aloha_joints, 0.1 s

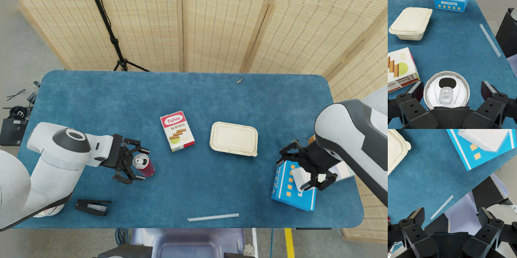R joints -6 -13 -7 -141 12 106 -18, 355 -275 230, -31 29 -90, -69 -72 0, 83. L joints 0 0 14 -152 -57 120 102, 369 187 124, -1 -75 -66, -100 -1 2, 85. Camera 209 17 840, 40 1 -92, 9 -100 2
[-0.005, 0.007, 0.241, -2.656, -1.001, 2.099, 1.785, 1.00, -0.096, -0.227, -0.114, -2.458, 0.209, 1.848, -0.316, 0.97]

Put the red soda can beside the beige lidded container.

[-0.013, 0.041, 0.233, -2.644, -1.043, 2.119, 1.826, 1.00, -0.096, -0.227, -0.114, -2.458, 0.209, 1.848, -0.316, 0.98]
